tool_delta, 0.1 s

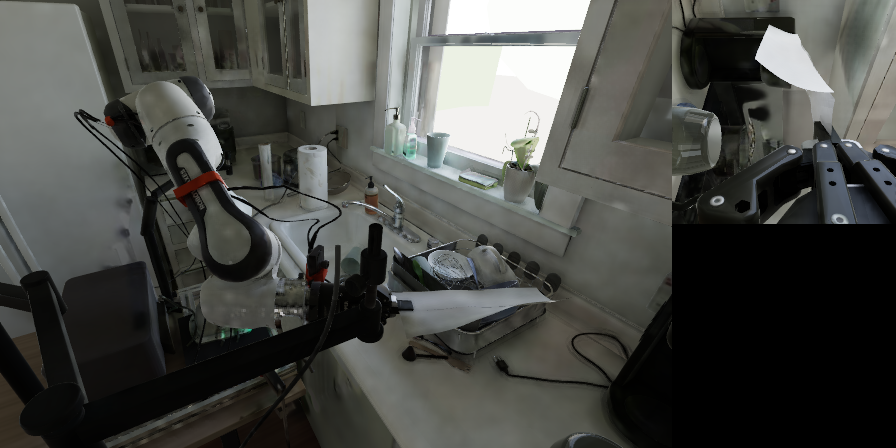R 119 398 427, 100 2 -3, 2 -100 0, 2. Camera 699, 0 48 88, 100 0 0

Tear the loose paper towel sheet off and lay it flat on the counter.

R501503499499500500498
